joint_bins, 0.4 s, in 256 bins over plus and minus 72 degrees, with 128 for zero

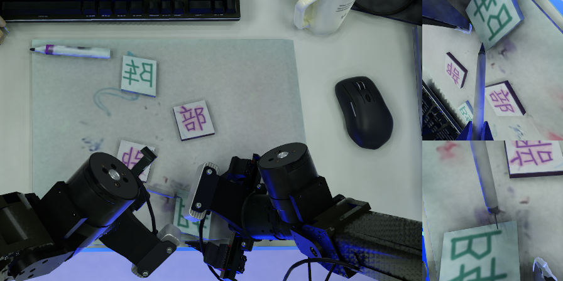R joints 32 89 27 11 -27 -32, 224 -71 17, 19 67 -71, 96 -28 0, 80. L joints -55 83 45 -10 -14 89, 244 23 89, 52 -39 -76, -48 60 -63, 8. Camera -2 -1 874, 37 -9 -93, -1 -100 9

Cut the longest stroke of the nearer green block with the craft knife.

128 128 128 128 128 129 227 128 129 128 129 128 128 0
